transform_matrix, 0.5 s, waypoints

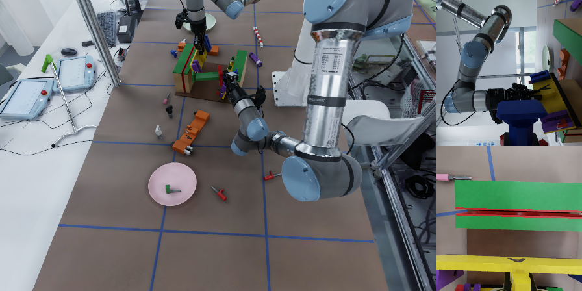R 510 -43 207, -4 0 -100, -17 -99 0, 21. L 384 229 283, 40 -92 3, 5 -1 -100, 26. Camera 377 1112 1026, 3 -58 -82, -100 -4 0
right matrix: 0.984 -0.172 -0.045 0.510 -0.172 -0.985 0.003 -0.043 -0.045 0.005 -0.999 0.207; gripper: 0.021
left matrix: -0.915 0.051 0.399 0.384 -0.400 -0.015 -0.916 0.229 -0.041 -0.999 0.034 0.283; gripper: 0.026

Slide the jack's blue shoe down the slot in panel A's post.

right matrix: 0.977 -0.204 -0.054 0.506 -0.205 -0.979 -0.002 -0.039 -0.052 0.013 -0.999 0.234; gripper: 0.000
left matrix: -0.861 0.037 0.507 0.385 -0.508 -0.007 -0.862 0.192 -0.028 -0.999 0.025 0.291; gripper: 0.000
